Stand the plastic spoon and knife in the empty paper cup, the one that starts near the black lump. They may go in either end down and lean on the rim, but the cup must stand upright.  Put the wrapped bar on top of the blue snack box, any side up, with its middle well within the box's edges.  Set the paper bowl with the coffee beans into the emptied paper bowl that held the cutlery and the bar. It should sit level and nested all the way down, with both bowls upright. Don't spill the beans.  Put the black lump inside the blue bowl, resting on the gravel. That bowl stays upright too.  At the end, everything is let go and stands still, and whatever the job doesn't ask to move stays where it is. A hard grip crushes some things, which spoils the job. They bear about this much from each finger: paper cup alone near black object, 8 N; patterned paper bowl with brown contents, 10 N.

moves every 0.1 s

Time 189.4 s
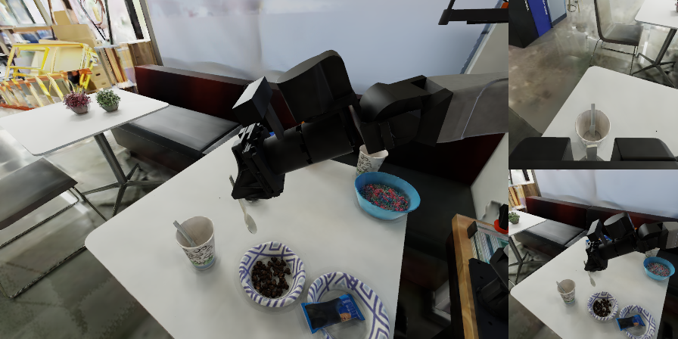C537 R485562317414548518520500598009

R448507509501500507492
R435506512501500510492
R433506512502500511492
R442514510501500508492
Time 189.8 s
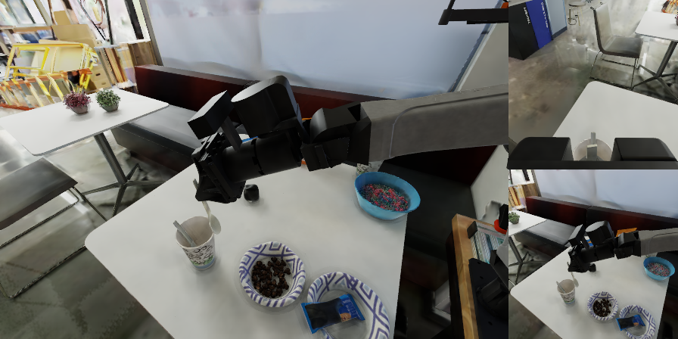C537 R466567320410540518520500598009

R452524508501500505492
R468543505500500500492
R479556503499500497492
R486555502499500495492
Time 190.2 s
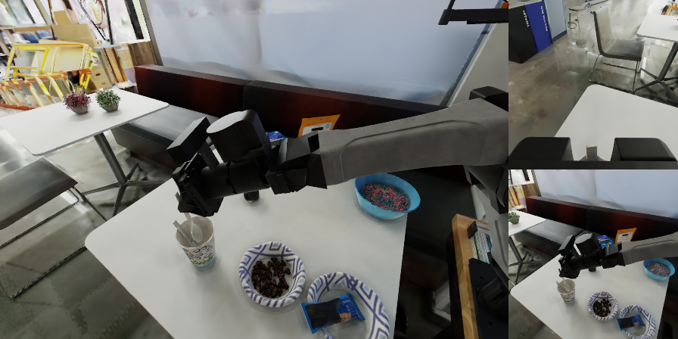C537 R457577322409538518520500598009

R491555502498500494492
R494549502498501494492
R495542501499501495492
R496533501499501496492
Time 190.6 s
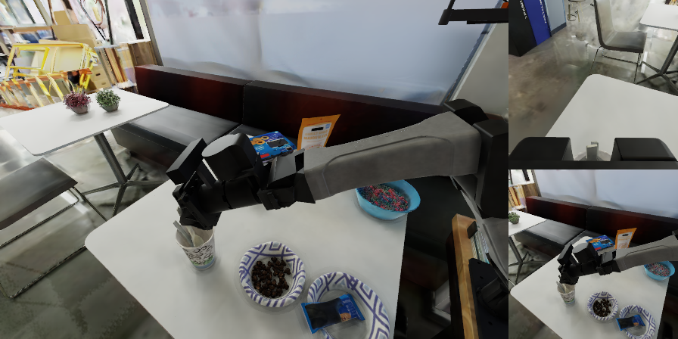C537 R456587323411542518520500598009

R496528501499501497492
R497524501499501497492
R498523501499501497492
R498522501499501497492
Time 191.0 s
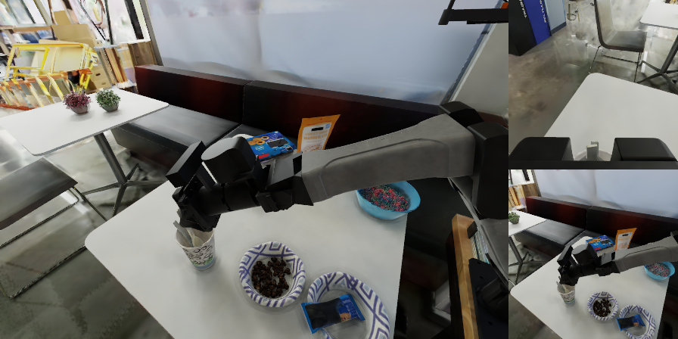C537 R455588323411542518520500598009

R498521501499501497492
R498521501499501497492
R498521501499501497492
R498518501
R499509501
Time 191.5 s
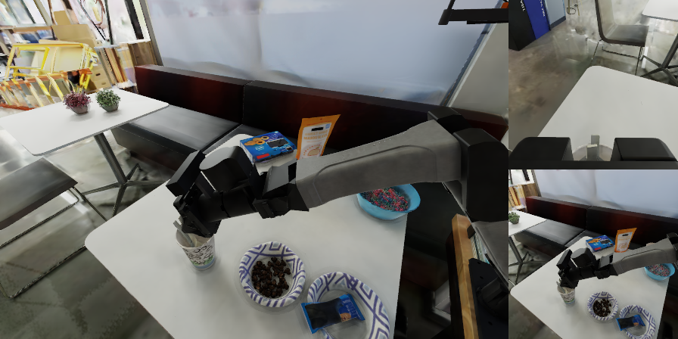C537 R455594323412545518520500598009

hold
R499496500
R499496500
R499497500
R499497500
R499497500
R499497500
R500497500
R499497500
R500497500
R500497500500500501514
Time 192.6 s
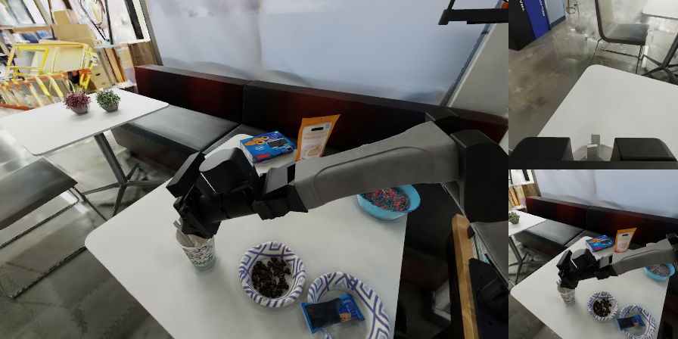C537 R455594323412545518520500598009

R500497500500500501512
R500498500500500500511
hold
hold
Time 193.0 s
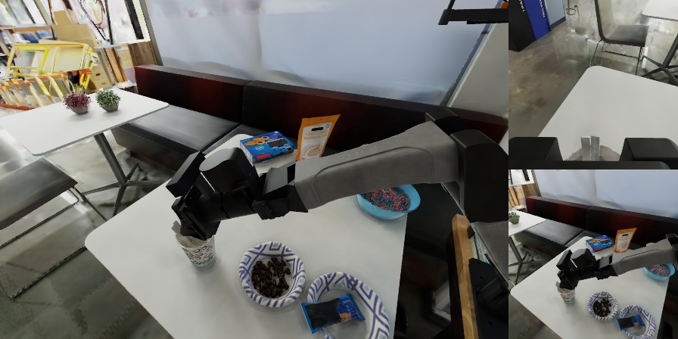C537 R455594323412544518520500598019

hold
hold
hold
R500498500
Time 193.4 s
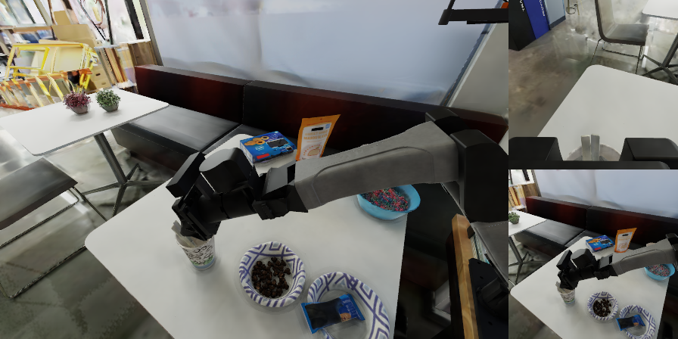C537 R455594323412545518520500598019

R499497500
R499497500
R499497500
R499496501
R499496501
R499496500
R499496500
R499496500
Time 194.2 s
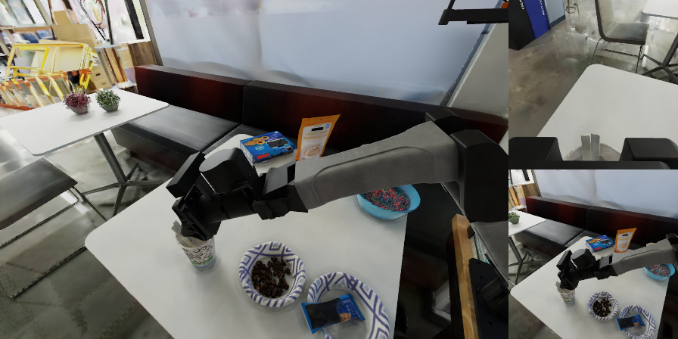C537 R455594323413545518520500598019

R499497500
R499498500
hold
hold
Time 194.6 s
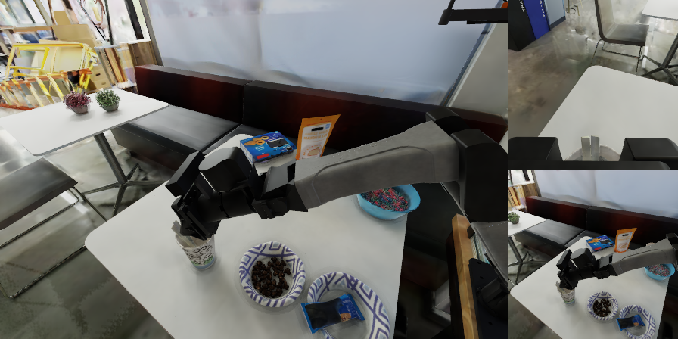C537 R455594323412545518520500598019

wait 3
R502486500501500503500
R505471500501500505500
R513466498501499504500
R522461496501499502500
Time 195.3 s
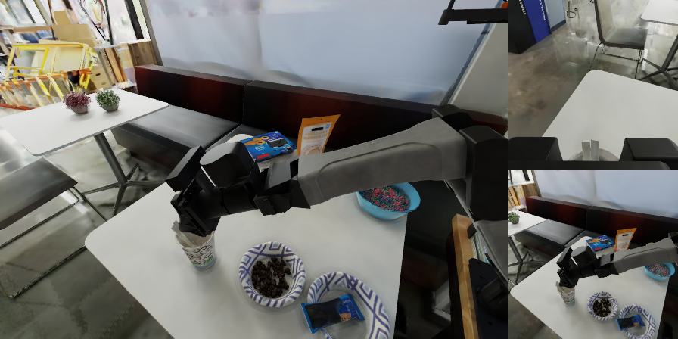C537 R455591323412543518520500598019

R538464491500498500500
R549472488500496497500
R561486482500493494539
R568495478501490493539
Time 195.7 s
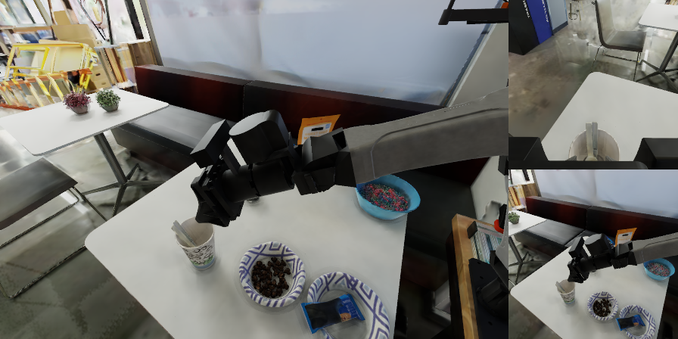C537 R471577319412544516518500598044

R574503474501487492524
R577508472501485491500
R578513471501483491500
R578517470501483491500
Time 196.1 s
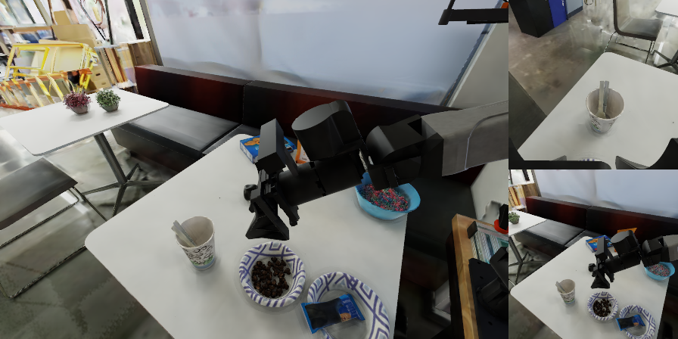C537 R495576311414551506507499600057

R577523469501483491500
R576528469501483492500
R575533469501482492500
R575536468500482491500
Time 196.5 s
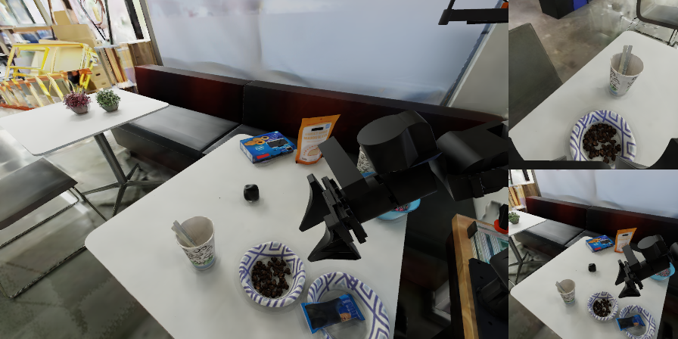C537 R520582302419558494492499600057

R566540470500483491500
R557543473500484491500
R543543478500487492500
R534542483499489492500
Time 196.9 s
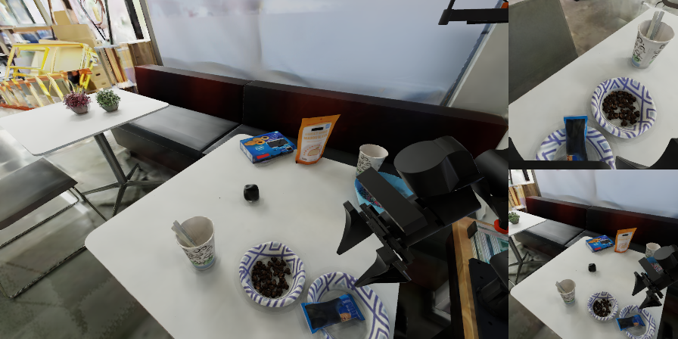C537 R536591296424564486481500598057

R521534486499492495500
R513527489500493497500
R508519491500495498500
R508515492500495498500
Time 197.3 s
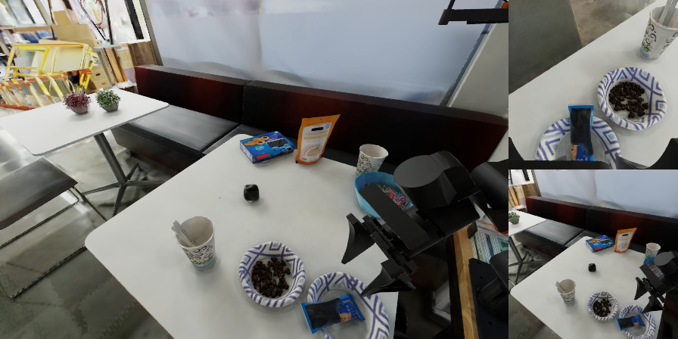C537 R538596295426565484479500598057

R508514492499496498500
R508514492499496498500
R508515492499496498500
R509514492499496498500
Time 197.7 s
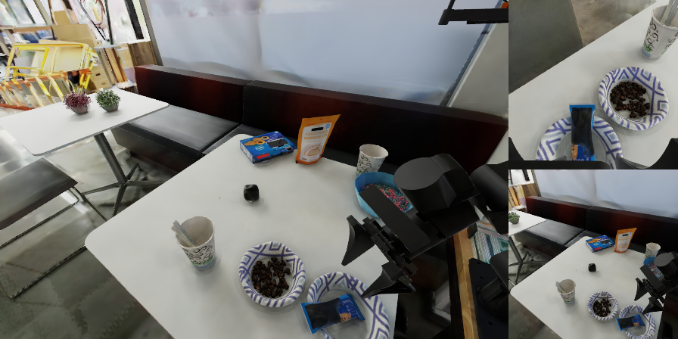C537 R539597295426565483478501597057

R508511494500497498500
R503504496
R501501498
hold
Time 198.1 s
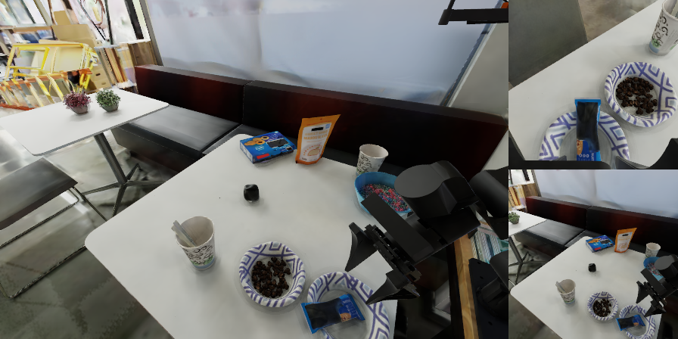C537 R541599293428566481475501597057

hold
hold
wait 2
R504509498499499497500
R509519496499499493500
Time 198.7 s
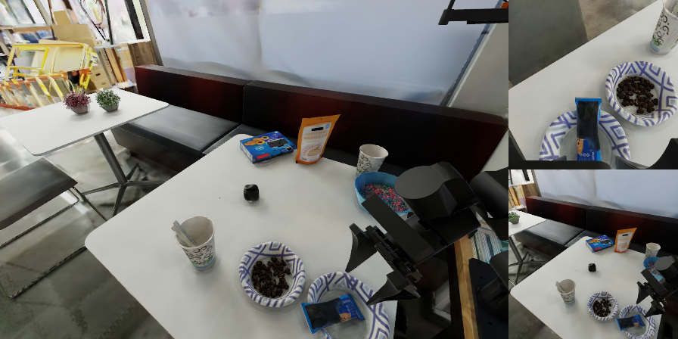C537 R541600293428567481475501597057

R502529495499499495500
R494535495499500498500
R492543496
R495547496499502496500
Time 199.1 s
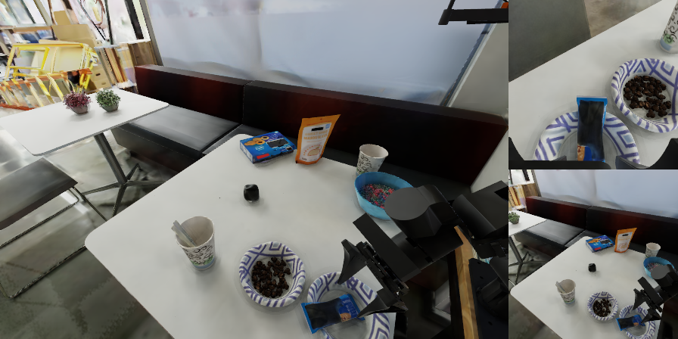C537 R538608291427565479472500596057

R497541497499502495500
R498535499500503496500
R497523502500504497500
R498516503500504498500
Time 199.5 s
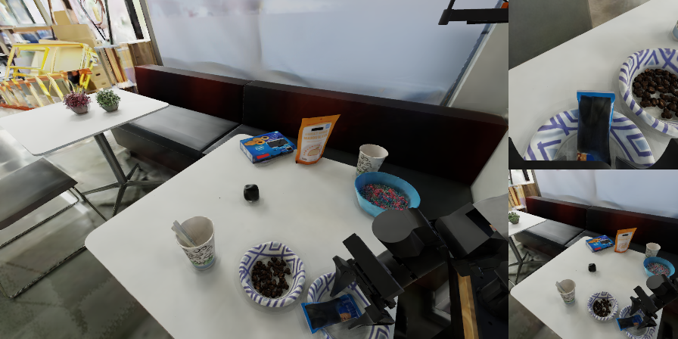C537 R536618290427565478471500596057

R500511504500504497500
R501509503500504497500
R502508503500503497500
R502507503500503497500
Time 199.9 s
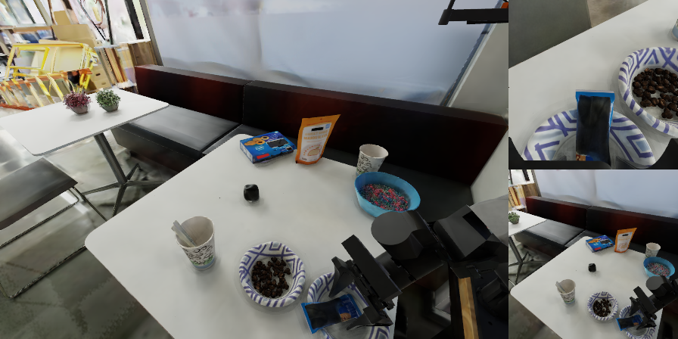C537 R536619290427564478472500596057

R502507503500503497495
R502507503500503497495
R501505503500503497495
R500503502500502498495
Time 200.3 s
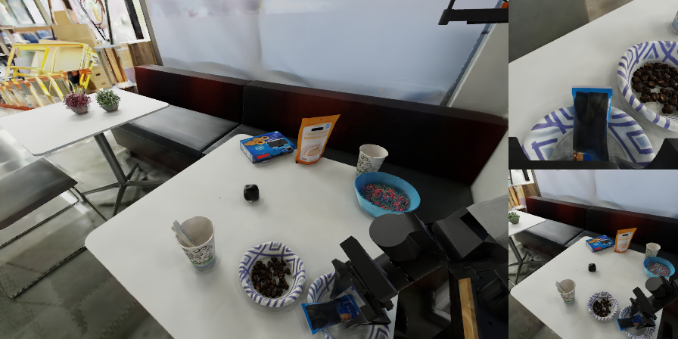C537 R536620290428566480473500596052

R500501501500501499495
R499499501500501500495
R499499500500500500495
R499499500500500500495
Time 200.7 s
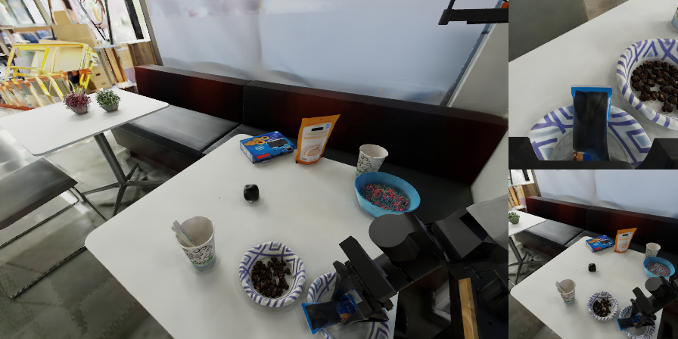C537 R536621290428566480474501597042

R499499500500500500495
R499499500500500500495
R499499500500500500495
R499499500500500500495
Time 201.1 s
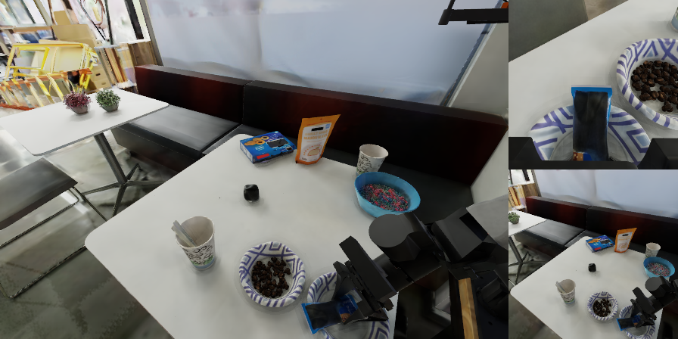C537 R536621290428566480474501597040

R499499500500500500495
R499499500500500500507
hold
R498499500
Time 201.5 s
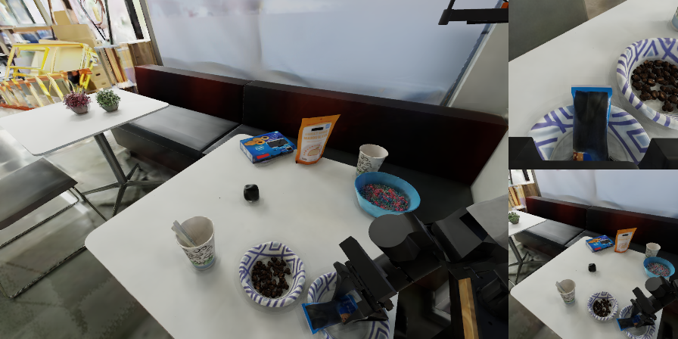C537 R536621290428567480474501597039

R498499500
R498499500
R498499500
R499498500
R499498500
R490485501500500506500
R480471502501499511500
R482464501501499509500
R486459500501500506500
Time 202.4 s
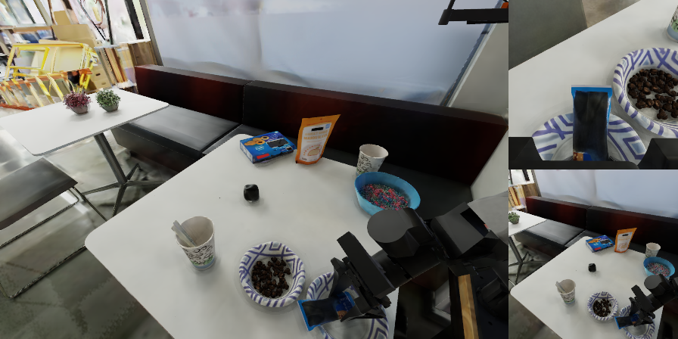C537 R534617290427566480474501597039

R488455505500502505500
R486451511501504506500
R484451525501507508500
R483452536502510508500
